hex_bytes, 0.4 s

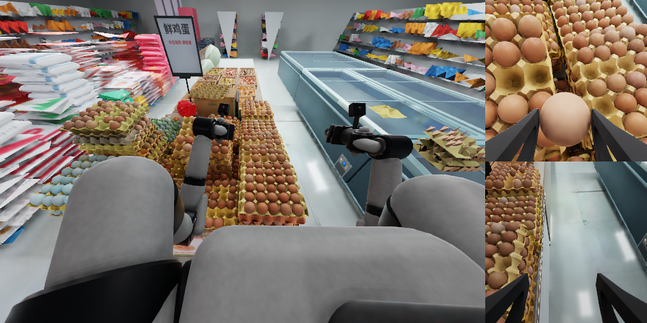R 384 317 482, 8 41 91, 100 0 -8, 59. L -68 369 554, 19 58 79, 97 0 -23, 45. Base. Camera 738, 0 72 70, 100 -1 0

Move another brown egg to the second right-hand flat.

800800800800800800563780A079E181675D7D48D7800800800
